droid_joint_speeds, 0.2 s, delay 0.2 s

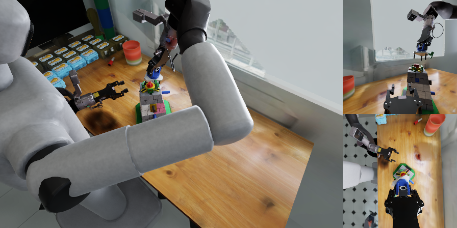R joints 104 33 -87 -86 38 53 79, 409 -23 309, -10 41 -91, 100 5 -8, 42. L joints -15 67 83 -123 -20 -34 57, 345 142 157, 93 -35 9, -35 -94 0, 51. Camera 49 -447 735, 45 43 -78, 69 -73 0

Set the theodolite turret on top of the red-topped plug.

[0.47, -0.64, -0.43, 0.27, 0.10, 0.45, -0.01, 1.00, 0.00, 0.00, 0.00, 0.00, 0.00, 0.00, 0.00, 0.26]
